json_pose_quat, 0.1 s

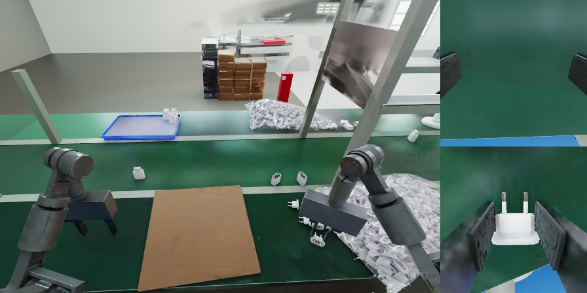R 459 -334 49, 0 0 -100, -47 -88 0, 33. L 472 416 56, -1 -1 -100, 1 -100 1, 94. Base. Camera 57 1 710, 81 0 -58, 0 -100 0
{"right": {"position": [0.459, -0.334, 0.049], "rotation": [0.000, -0.970, 0.245, 0.000], "gripper": 0.033}, "left": {"position": [0.472, 0.416, 0.056], "rotation": [0.005, 1.000, 0.004, -0.007], "gripper": 0.094}, "base": [0.000, 0.000, 0.000]}

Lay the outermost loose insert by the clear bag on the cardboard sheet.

{"right": {"position": [0.477, -0.271, 0.041], "rotation": [0.009, -0.944, 0.330, 0.001], "gripper": 0.027}, "left": {"position": [0.472, 0.415, 0.056]}}
